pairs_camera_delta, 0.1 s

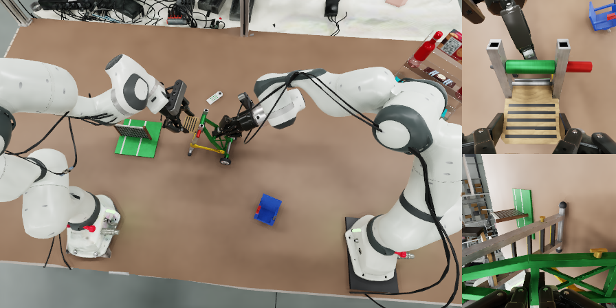R -57 -78 1151, -87 35 34, 47 43 77, 11. L -159 -116 1118, 53 45 72, -22 89 -39, 69. Camera 1162, 1 -39 -92

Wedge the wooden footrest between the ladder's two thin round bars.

R: position x=-4 y=+1 z=+1 rotation rx=-0.1 ry=+0.1 rz=-0.1 grip=-10 | L: position x=-4 y=+2 z=-1 rotation rx=+0.7 ry=+0.8 rz=+0.1 grip=-41
